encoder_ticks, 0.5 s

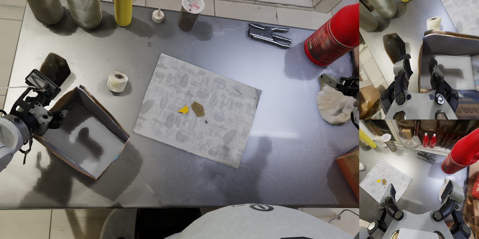R joints -86 -38 111 -125 -29 5 67, 456 -346 279, 79 22 -58, 25 -97 -3, 120. L joints 114 -20 -95 -103 39 -23 -11, 402 374 100, 65 -44 -62, -61 -79 -7, 43. Camera 150 207 867, 26 -19 -94, -3 -98 19
1066,1618,3305,624,1722,2100,2809,120,3346,1824,965,878,2491,1786,1926,43

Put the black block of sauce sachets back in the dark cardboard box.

1066,1618,3305,624,1722,2100,2809,120,3457,1877,752,780,2359,1832,1734,55
